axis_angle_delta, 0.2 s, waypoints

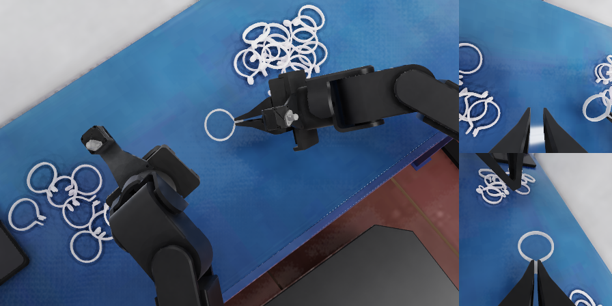R 529 -17 82, 49 72 -50, 87 -35 34, 3. L 539 119 89, 47 -27 -84, 7 -94 34, 14. Base. Camera 325 151 885, 21 -15 -97, -57 -82 0

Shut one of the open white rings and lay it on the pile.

right position: 0.4 -2.3 -0.1; rotation: 0.51 0.37 -0.78 5.0; gripper: 0.0
left position: 0.8 1.3 -0.1; rotation: 0.22 0.04 -0.97 5.4; gripper: 2.1
base: 0.0 0.0 0.0
